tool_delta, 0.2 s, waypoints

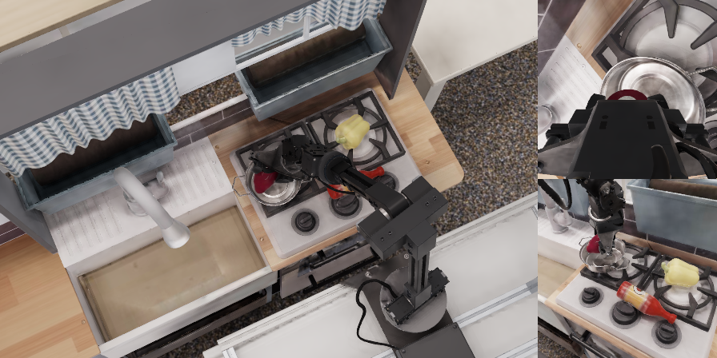R -2 1366 415, -39 91 13, 87 41 -28, 38. Camera 1429, 0 96 28, 100 0 0

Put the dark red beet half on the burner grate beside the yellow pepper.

R504488471502501501462
